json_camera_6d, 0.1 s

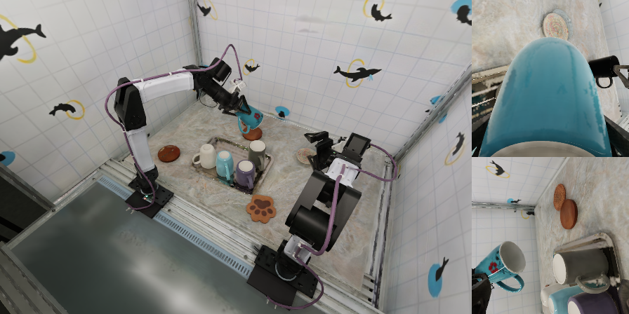R 275 -40 799, -36 -39 85, 27 83 50, 96. L 31 -179 869, 75 48 46, 50 4 -86, 71. Camera 783, 0 -67 -74
{"right": {"position": [0.275, -0.040, 0.799], "rotation": [0.893, -0.406, 0.194, 0.268, 0.827, 0.495], "gripper": 0.096}, "left": {"position": [0.031, -0.179, 0.869], "rotation": [0.435, -0.876, 0.208, 0.501, 0.044, -0.864], "gripper": 0.071}}

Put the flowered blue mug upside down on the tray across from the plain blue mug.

{"right": {"position": [0.312, 0.000, 0.791], "rotation": [0.897, -0.427, 0.112, 0.408, 0.899, 0.158], "gripper": 0.096}, "left": {"position": [0.006, -0.153, 0.887], "rotation": [0.687, -0.711, 0.150, 0.544, 0.366, -0.755], "gripper": 0.054}}
